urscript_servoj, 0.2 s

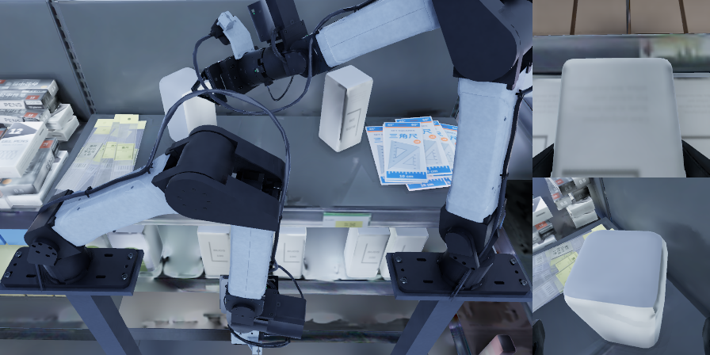R joints 48 104 67 7 -14 1, 323 102 172, 39 78 -48, 85 -51 -14, 98. L joints -96 149 55 -1 -45 81, 88 30 -172, 71 -1 -70, 1 100 -1, 67. Camera -353 -9 581, 71 1 -70, 2 -100 0
servoj([0.8307, 1.8164, 1.1734, 0.1238, -0.2413, 0.0176]) # right
rq_move(1) # right
servoj([-1.6841, 2.5984, 0.9518, -0.0205, -0.7921, 1.4223]) # left
rq_move(80) # left

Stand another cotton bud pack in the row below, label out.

servoj([0.8631, 1.8709, 1.2111, 0.1513, -0.1973, 0.0406]) # right
rq_move(0) # right
servoj([-1.6493, 2.6012, 0.9355, 0.0658, -0.7880, 1.4866]) # left
rq_move(132) # left
